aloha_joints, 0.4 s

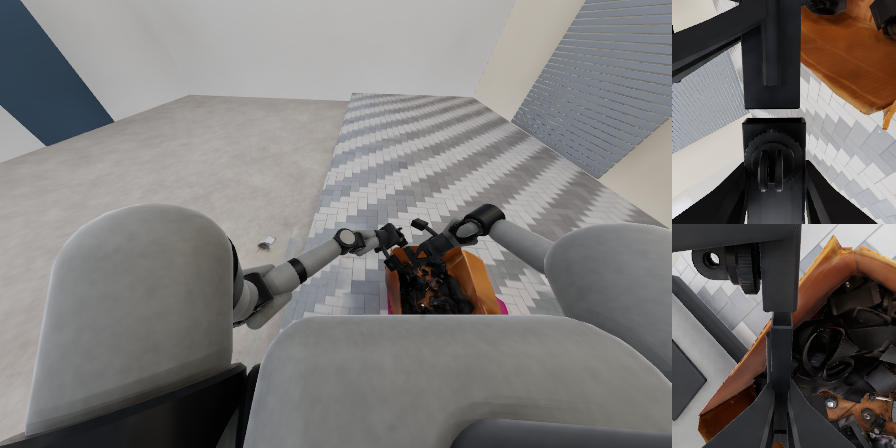R joints -7 61 -15 -119 33 64 -42, 431 -224 408, 5 47 -88, 61 -71 -35, 6. L joints -17 14 -49 -88 -91 -21 -12, 500 -170 439, 39 -80 -45, 10 53 -84, 33. Torso joints 240. Base. Camera 64 59 964, 69 -1 -72, 0 -100 0
[-0.291, 0.244, -0.856, -1.534, -1.581, -0.373, -0.216, 0.36, -0.116, 1.063, -0.270, -2.071, 0.584, 1.124, -0.735, 0.07, 0.240, 0.000, 0.000, 0.000]

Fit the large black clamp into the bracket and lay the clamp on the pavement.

[-0.291, 0.244, -0.856, -1.534, -1.581, -0.373, -0.216, 0.00, -0.127, 1.053, -0.276, -2.063, 0.578, 1.130, -0.739, 0.00, 0.240, 0.000, 0.000, 0.000]
